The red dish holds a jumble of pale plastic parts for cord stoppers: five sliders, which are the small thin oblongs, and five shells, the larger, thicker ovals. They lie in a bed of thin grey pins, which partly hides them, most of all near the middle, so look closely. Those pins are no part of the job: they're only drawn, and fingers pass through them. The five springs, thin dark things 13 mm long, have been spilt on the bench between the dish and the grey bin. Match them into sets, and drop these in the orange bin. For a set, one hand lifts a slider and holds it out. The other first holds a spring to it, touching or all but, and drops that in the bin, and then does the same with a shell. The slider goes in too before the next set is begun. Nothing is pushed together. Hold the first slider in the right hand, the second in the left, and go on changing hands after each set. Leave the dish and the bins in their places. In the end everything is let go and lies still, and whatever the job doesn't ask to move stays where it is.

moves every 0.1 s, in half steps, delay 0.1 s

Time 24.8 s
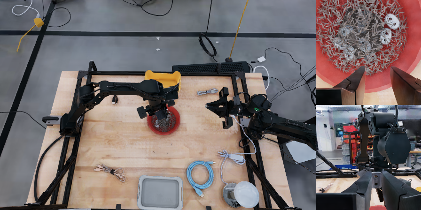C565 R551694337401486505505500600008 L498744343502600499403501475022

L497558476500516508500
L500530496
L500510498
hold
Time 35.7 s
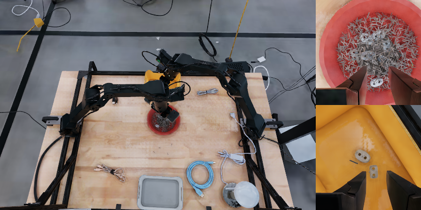C565 R508741398471594520557500582018 L511744346508600503576496436019

L522564493499498512500
L504532498500500506500
L502510500
hold
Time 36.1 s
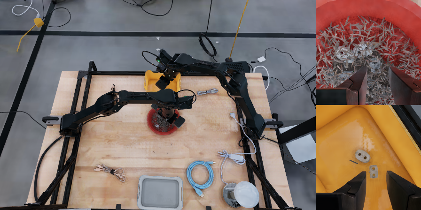C565 R508741398471594520557500582018 L512750345504600503577499436019

hold
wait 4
L498508502500486502500
L498516504498470502500
L498518502498478500500
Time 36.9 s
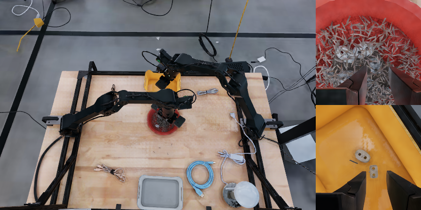C565 R508741398471594520557500582018 L511751345503600503582499443019

L498516502500492500500
L500514500
L502508500
L500506500500500500481
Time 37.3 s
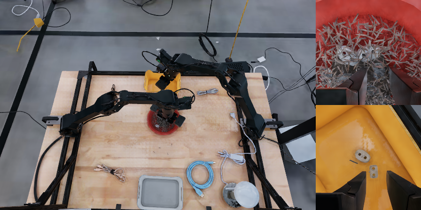C565 R508741398471594520557500582018 L511753346503600503585499447019

L498504498500500500481
L498506498500500502492
L500504500500500502493
L500504498500500500493
